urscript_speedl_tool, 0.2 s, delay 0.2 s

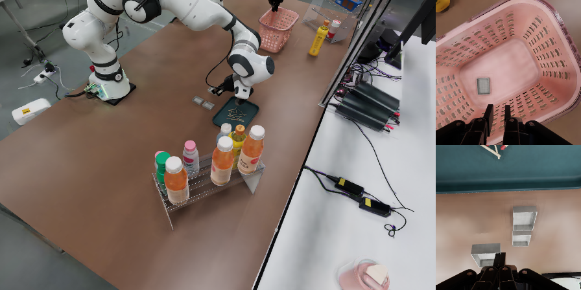R 35 800 919, -58 72 38, -55 0 -84, 1. L 395 665 1543, 7 100 -3, -85 4 -52, 18. Camera 884, 5 81 59, 100 -6 0

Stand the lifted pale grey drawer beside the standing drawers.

speedl(in_tool([0.000, 0.000, 0.000, 0.00, 0.00, 0.00]), a=5) # right
rq_move(253) # right
speedl(in_tool([-0.012, -0.026, 0.003, -0.01, -0.02, -0.05]), a=5) # left
rq_move(203) # left
